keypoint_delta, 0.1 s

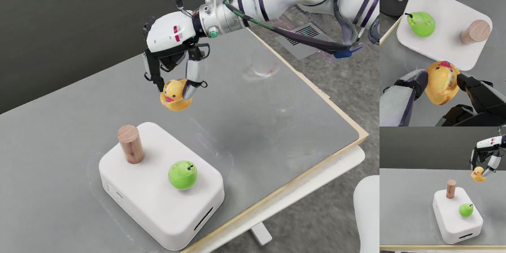R -38 492 411, -9 97 -23, -96 -1 29, 36, tips 28 39 154, 28 102 158, 2 70 89, -17 70 84, -36 71 81. Camera 753, -1 84 55, 100 1 0

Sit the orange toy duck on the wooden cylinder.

R474496485482500507523501492t500500500i500501500
